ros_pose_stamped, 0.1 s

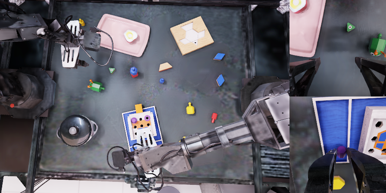R -190 -22 34, 0 -2 -100, 97 24 0, 16. L 143 228 90, 5 -25 -97, -100 3 -6, 69. Camera -104 4 708, 15 1 -99, 4 -100 0
right_pose: {position: {x: -0.1901, y: -0.0219, z: 0.0339}, orientation: {x: 0.617, y: 0.787, z: -0.008, w: 0.008}}
right_gripper: {position: 0.0160}
left_pose: {position: {x: 0.1431, y: 0.2275, z: 0.0903}, orientation: {x: 0.689, y: -0.713, z: 0.110, w: 0.070}}
left_gripper: {position: 0.0688}

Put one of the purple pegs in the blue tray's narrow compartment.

right_pose: {position: {x: -0.1983, y: -0.0229, z: 0.0314}, orientation: {x: 0.610, y: 0.792, z: -0.011, w: 0.010}}
right_gripper: {position: 0.0010}
left_pose: {position: {x: 0.1431, y: 0.2274, z: 0.0905}, orientation: {x: 0.689, y: -0.713, z: 0.110, w: 0.070}}
